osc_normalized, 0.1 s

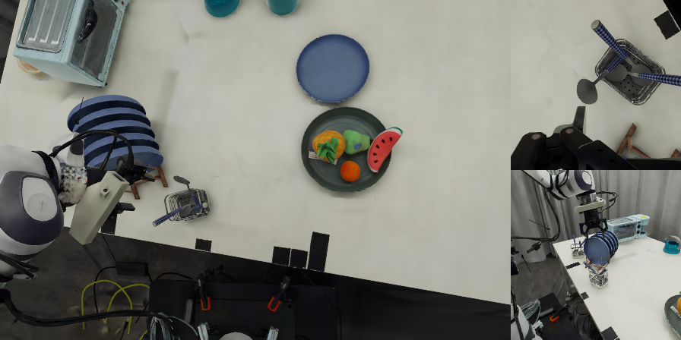R 463 158 267, -6 -28 -96, -77 63 -14, 81. Camera 421 -205 926, 13 15 -98, -2 -99 -15

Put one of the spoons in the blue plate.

[-0.011, -0.022, -0.029, -0.016, 0.024, 0.065, -0.04]
